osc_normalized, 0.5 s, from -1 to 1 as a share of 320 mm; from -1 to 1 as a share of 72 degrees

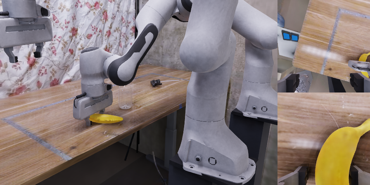R 450 282 12, -1 0 -100, 15 -99 0, 56. L 449 532 302, 0 0 -100, 26 -96 0, 76. Camera -295 907 436, 61 -73 -31, -77 -64 0

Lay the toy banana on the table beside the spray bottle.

[0.000, -0.001, 0.245, -0.004, -0.005, 0.000, -1.00, 0.000, 0.000, 0.000, 0.000, 0.000, 0.000, -1.00]
